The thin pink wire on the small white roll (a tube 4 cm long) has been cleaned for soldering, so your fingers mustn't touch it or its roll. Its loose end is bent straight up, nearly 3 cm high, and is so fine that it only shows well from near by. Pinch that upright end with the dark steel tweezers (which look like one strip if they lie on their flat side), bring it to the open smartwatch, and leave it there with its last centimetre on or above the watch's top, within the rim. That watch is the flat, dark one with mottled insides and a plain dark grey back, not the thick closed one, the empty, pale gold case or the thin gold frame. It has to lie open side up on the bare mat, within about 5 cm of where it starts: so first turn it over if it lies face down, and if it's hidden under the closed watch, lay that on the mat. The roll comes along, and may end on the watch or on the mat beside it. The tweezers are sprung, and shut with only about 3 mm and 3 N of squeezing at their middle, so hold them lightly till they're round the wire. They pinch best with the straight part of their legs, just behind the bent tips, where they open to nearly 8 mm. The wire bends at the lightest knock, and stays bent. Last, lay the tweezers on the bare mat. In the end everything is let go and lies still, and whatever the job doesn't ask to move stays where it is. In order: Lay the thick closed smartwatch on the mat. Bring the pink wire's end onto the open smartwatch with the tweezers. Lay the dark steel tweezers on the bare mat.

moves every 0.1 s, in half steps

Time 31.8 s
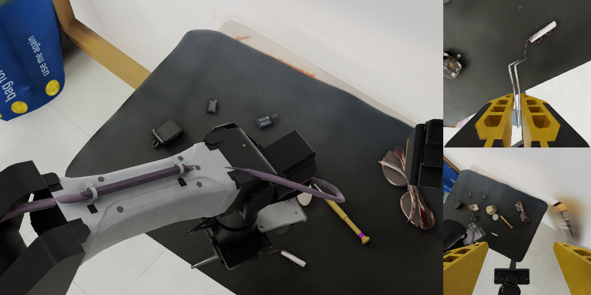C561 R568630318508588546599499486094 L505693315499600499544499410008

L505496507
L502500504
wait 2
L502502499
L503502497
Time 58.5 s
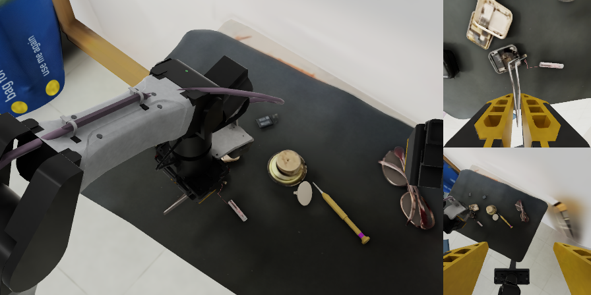C561 R568630318508588546599499486094 L491696340499600498569499427009

hold
L501502497
L503502497
L508502493
L514504488
L518508486
L518510486
L511516491
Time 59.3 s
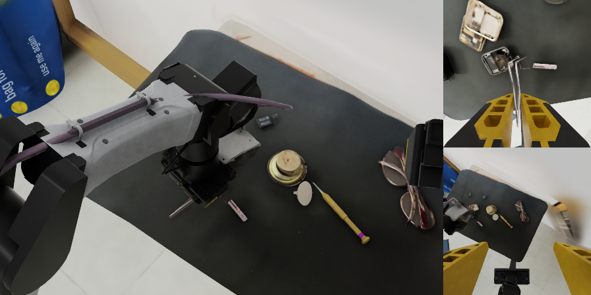C561 R568630318508588546599499486094 L494696338500600499568499426009

L506520493
L501524493
L498530490
L495530487495498504500
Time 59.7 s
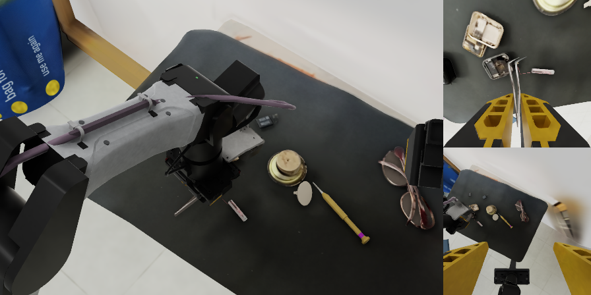C561 R568630318508588546599499486094 L495696339502600501568500427009

L491532484493498505500
L491530482492498506500
L491528484493498505500
L491528484493498505500
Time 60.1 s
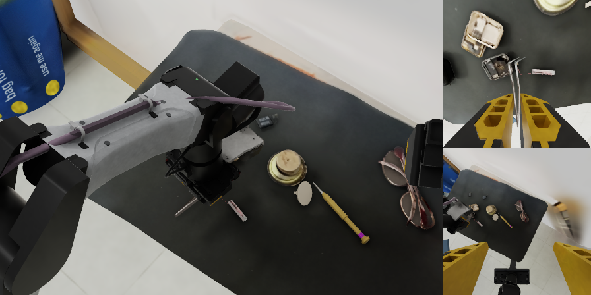C561 R568630318508588546599499486094 L495697339502600501568500427009

L491528484493498505500
L493522488493500505500
L497516493
L498514494
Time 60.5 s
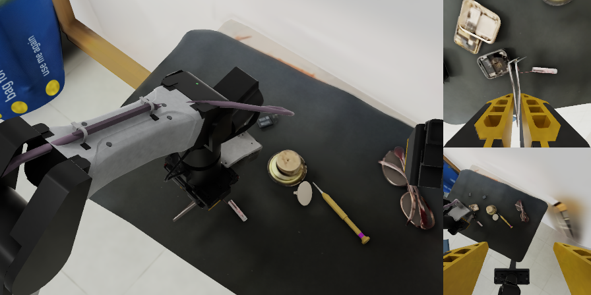C561 R568630318508588546599499486094 L494698338501600500569500427009

L498514494
L498510496
L499506498
hold
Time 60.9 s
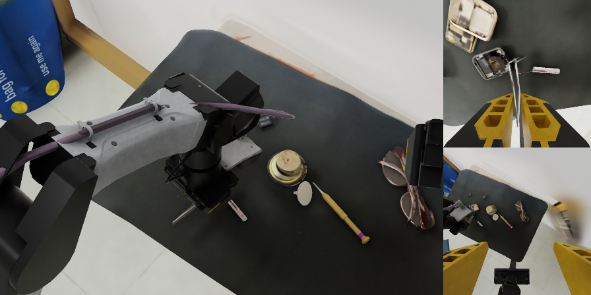C561 R568630318508588546599499486094 L494699337499600498569499427009

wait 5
L500502500500502500500
hold
L500504500500504500500
L500508500
L500512500
L500514500
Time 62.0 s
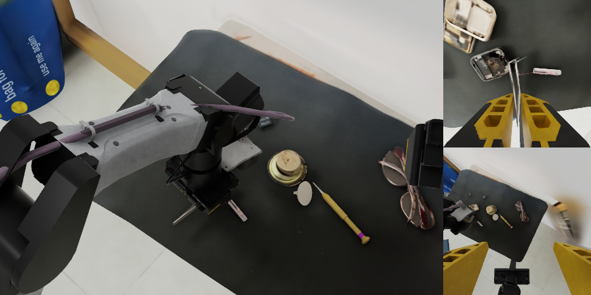C561 R568630318508588546599499486094 L494701337499600498569499427009

L497512499
L497510499
L500506500
hold
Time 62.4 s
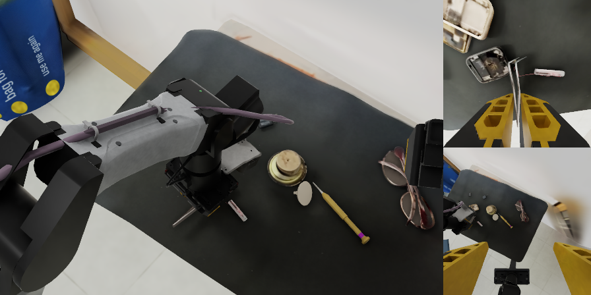C561 R568630318508588546599499486094 L494702337499600498569499427009

hold
hold
hold
hold
hold
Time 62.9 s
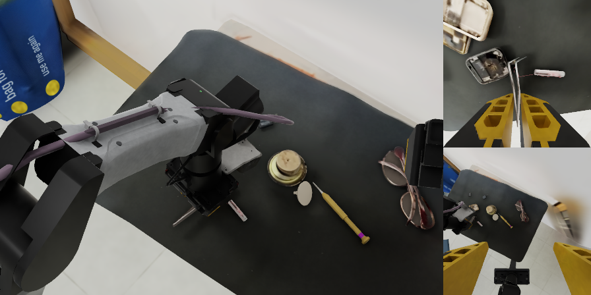C561 R568630318508588546599499486094 L494702337499600498568499427009

hold
L497502499
L500504500
L500502500500502500491
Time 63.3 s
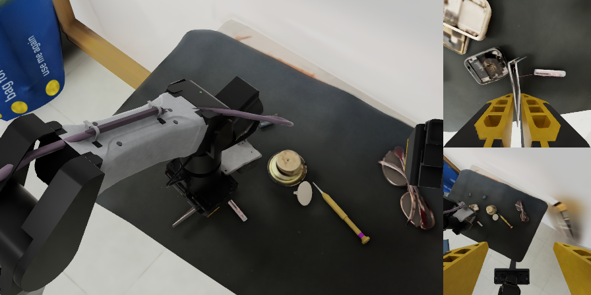C561 R568630318508588546599499486094 L494703337499600498567499426007

L500500500500502500491
L500500500500500500495
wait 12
L500498500
L500496500
L498490501
L497486503
L495482509501500497496
L493478514505500496496
L489480520508500493496
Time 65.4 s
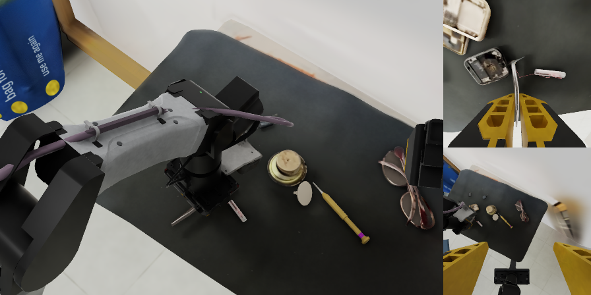C561 R568630318508588546599499486094 L494703337499600498567499426005

L484480524511500489496
L478482526512500487496
L481480527514500486496
L488480522513502484496
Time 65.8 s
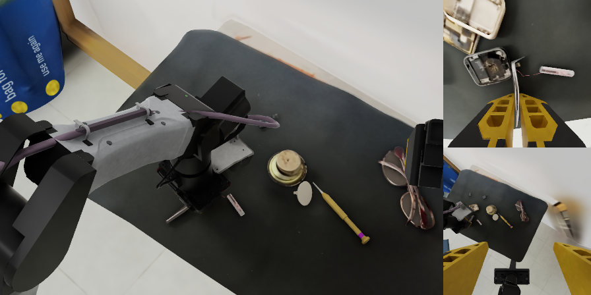C561 R568630318508588546599499486094 L492705340503600503567500426005

L492482516511502485496
L494482511510502487496
L493486509509502490496
L493490509506502493496
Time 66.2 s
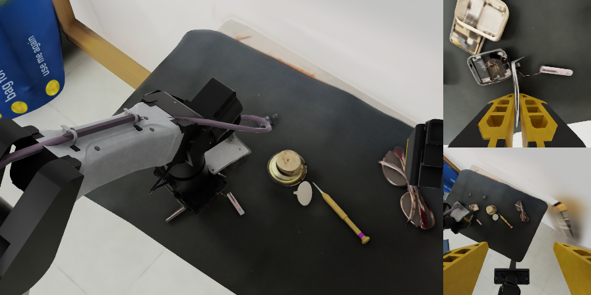C561 R568630318508588546599499486094 L492704340508599507567500426005

L493492509504500494496
L493492509
L493492509
L493492509
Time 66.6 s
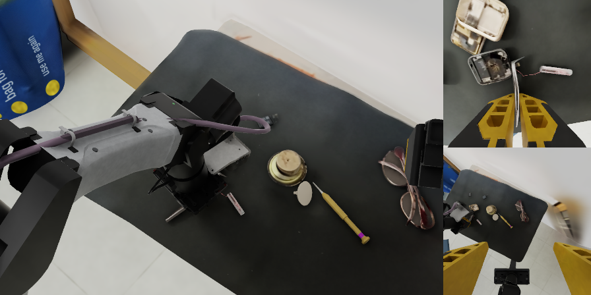C561 R568630318508588546599499486094 L492704340508599507567500426005

L493492509
L493492509
L493492509
L493492509
L493492509
L493492509
L493492509
L493492509
L493492509
L493492509
L493492509
L493492509
L493492509
L493492509
L493492509
L493492509
L493490509
L493488509
L493486509
L495482509
L495476509
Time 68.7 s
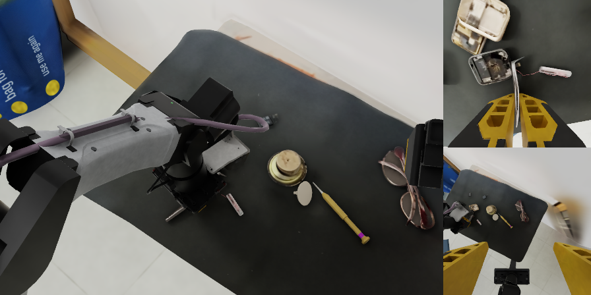C561 R568630318508588546599499486094 L491704340509599507567499426005

L495472509
L497466508
L499460509
L500456511505502496496
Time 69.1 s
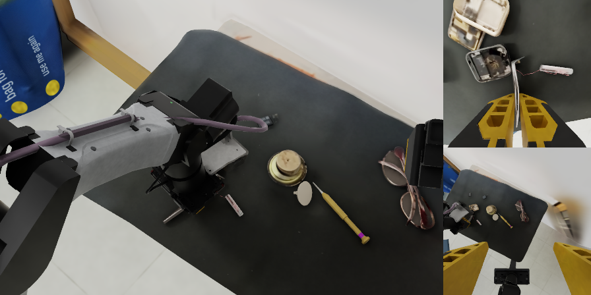C561 R568630318508588546599499486094 L491704340508600506567499426005

L504452516507502495496
L508450519510500494496
L509450522510500492496
L509452522510500492496
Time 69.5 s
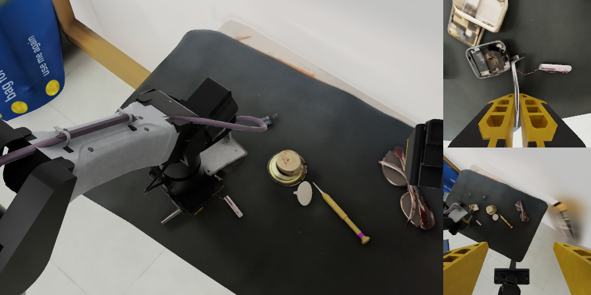C561 R568630318508588546599499486094 L490703339507600505567499425005

L509456522510500492496
L509458522510500492496
L509458522510500492496
L509464518508500494496
